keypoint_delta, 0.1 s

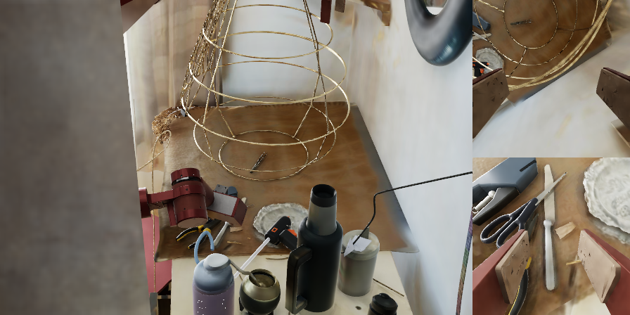R -31 1024 1250, 23 79 56, 92 1 -40, 39. L 232 680 1605, -2 100 -1, 52 2 86, 74. Camera 1084, 0 57 82, 100 0 0

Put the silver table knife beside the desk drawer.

R500500500504500498496500502 L500500500
